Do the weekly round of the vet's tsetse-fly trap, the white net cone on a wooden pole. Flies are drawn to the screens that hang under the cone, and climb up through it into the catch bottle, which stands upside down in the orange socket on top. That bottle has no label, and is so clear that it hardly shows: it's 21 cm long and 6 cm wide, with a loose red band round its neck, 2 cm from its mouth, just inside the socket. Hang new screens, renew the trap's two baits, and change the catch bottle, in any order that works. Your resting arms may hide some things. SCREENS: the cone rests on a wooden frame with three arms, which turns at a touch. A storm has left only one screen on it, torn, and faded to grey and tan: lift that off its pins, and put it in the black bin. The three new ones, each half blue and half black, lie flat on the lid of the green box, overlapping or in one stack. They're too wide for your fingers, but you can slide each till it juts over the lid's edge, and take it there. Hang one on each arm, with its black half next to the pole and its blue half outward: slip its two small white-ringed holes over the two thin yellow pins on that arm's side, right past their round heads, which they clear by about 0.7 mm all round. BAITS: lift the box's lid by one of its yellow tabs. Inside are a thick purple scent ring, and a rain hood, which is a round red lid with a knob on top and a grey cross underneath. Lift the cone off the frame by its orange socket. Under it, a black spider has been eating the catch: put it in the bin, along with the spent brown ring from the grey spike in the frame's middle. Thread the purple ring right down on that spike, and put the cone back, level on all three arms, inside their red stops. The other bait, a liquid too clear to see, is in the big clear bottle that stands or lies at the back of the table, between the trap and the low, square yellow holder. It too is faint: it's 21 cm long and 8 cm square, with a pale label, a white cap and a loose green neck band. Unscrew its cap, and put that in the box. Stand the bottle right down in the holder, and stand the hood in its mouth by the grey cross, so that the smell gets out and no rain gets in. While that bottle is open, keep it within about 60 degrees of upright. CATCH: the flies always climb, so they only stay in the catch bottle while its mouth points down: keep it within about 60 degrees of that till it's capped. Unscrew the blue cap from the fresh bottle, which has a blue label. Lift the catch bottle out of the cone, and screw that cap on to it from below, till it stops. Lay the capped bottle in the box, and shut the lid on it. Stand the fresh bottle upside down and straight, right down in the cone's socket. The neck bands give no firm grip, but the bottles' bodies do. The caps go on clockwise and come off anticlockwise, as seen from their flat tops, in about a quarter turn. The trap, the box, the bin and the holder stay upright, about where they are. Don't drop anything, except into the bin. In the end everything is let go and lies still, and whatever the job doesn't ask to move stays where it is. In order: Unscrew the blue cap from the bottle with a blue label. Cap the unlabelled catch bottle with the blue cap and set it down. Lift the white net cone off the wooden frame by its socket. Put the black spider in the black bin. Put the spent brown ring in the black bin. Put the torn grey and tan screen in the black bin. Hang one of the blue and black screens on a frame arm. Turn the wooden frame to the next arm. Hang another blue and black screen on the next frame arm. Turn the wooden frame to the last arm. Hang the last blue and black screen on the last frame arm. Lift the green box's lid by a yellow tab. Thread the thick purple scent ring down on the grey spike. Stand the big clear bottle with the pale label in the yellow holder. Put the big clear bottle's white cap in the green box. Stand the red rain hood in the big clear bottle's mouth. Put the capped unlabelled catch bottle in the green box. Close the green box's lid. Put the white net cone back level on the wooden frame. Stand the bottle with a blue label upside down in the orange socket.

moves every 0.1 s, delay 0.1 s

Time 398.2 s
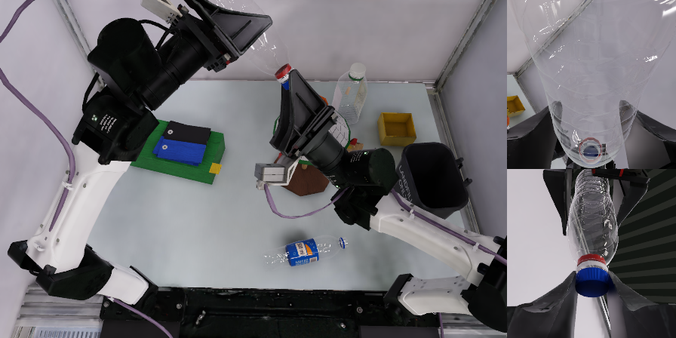C559 R509609358429439535527430434029 L501589369565480573539426446054

R497498504
R497500502 L501503500
R498501502 L501504500
R498501502 L501504500
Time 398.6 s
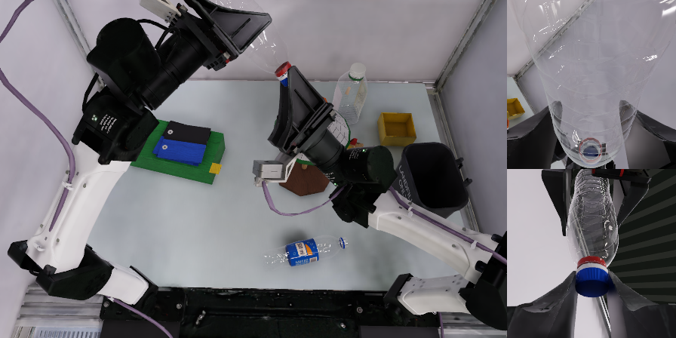C559 R508608359430438536528430434029 L501588369564479574539426445054

R497501502 L501504500
R497501502 L501504500
R498501502 L501504500
L501504499
L502504499
L502504499
L502503498
L502504499
L502503499
L502503498
R497503501487488506490 L502503499
R495505503475476513490 L502503498
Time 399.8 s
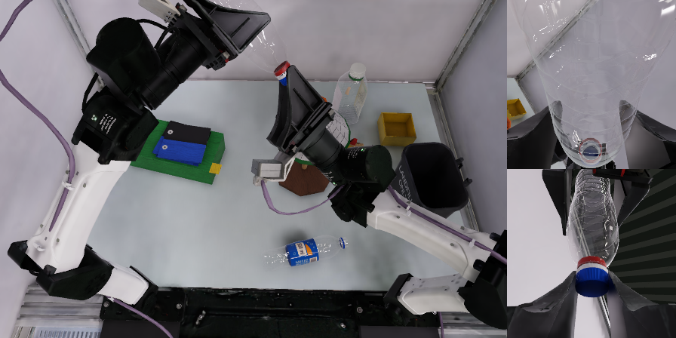C559 R508608359430438536528430435029 L500588369564479574539426446054

R495505501465465520490 L502503498
R495504499460460523490 L503502497
R496503497457457525490 L504501496499503501490
R496503496456455525490 L505500495500504500490
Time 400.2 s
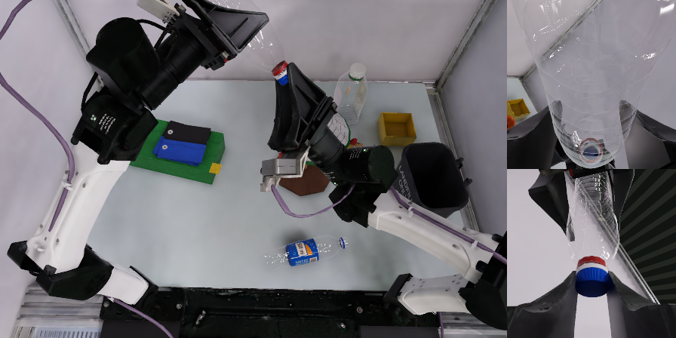C559 R507608359432435534556424467029 L500589370562480576541426447054

R496502495456455526490 L505500496500504500490
R496502495456454526490 L505500496500503500490
R498501496459457524490 L505500497
R500500497461460523490 L505501498
